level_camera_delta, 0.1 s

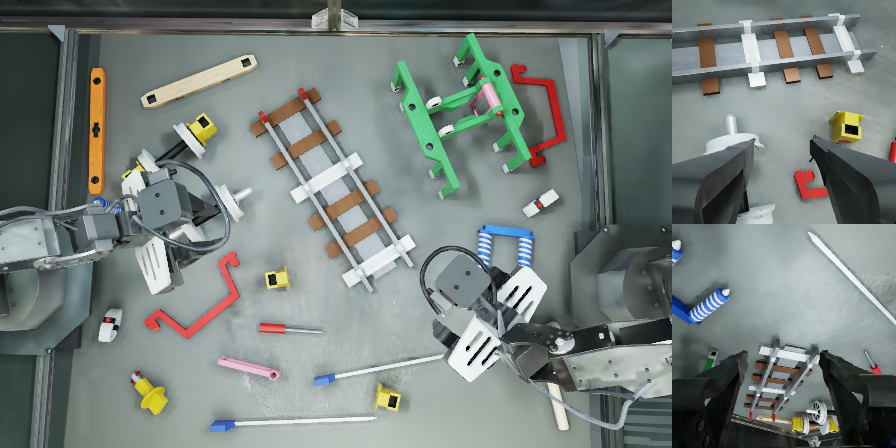R 172 742 -17, -31 91 26, -66 -1 -75, 67. L -161 728 87, 69 71 16, 33 -11 -94, 36. Camera 845, 1 99 13, 100 -1 0

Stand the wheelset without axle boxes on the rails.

R497495499499500501500 L498502509498496508499
